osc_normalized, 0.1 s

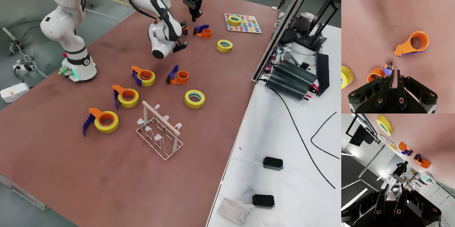R 417 -17 235, -4 100 0, -76 -3 -65, 41. L 390 306 114, -2 7 -100, -91 42 5, 14. Camera 851 -1134 873, -22 55 -80, 89 45 6

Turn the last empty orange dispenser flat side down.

[0.000, 0.000, 0.000, 0.000, 0.000, 0.000, 0.07, -0.137, -0.112, 0.014, 0.036, 0.000, -0.211, 0.10]
